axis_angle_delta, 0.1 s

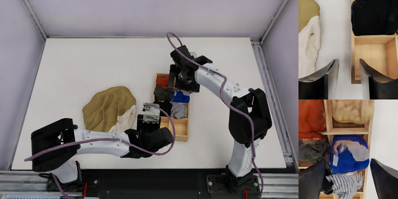R 370 -118 98, 43 -1 -90, -9 -100 -3, 71. L 218 18 76, 89 -7 -46, -9 -100 -2, 30. Camera -171 13 947, 50 1 -87, 2 -100 0

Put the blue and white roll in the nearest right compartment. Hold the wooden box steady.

right position: 0.1 0.0 -1.7; rotation: -0.34 0.91 -0.23 1.7; gripper: 7.0
left position: 0.0 -0.5 -0.9; rotation: -1.00 0.09 0.00 1.4; gripper: 3.1
